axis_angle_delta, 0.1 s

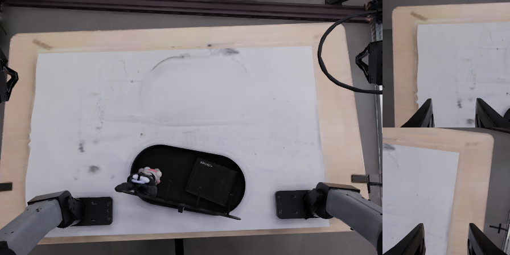R 274 -329 293, 44 5 -89, 13 -99 1, 39. L 256 335 303, 46 -2 -89, -2 -100 2, 38. Camera 60 6 799, 19 -1 -98, -3 -100 0

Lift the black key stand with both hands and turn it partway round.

right position: -0.9 3.9 -1.3; rotation: 0.04 -0.09 1.00 10.6; gripper: 3.6
left position: -2.6 -2.4 -0.5; rotation: 0.09 -0.53 0.85 0.3; gripper: 3.6
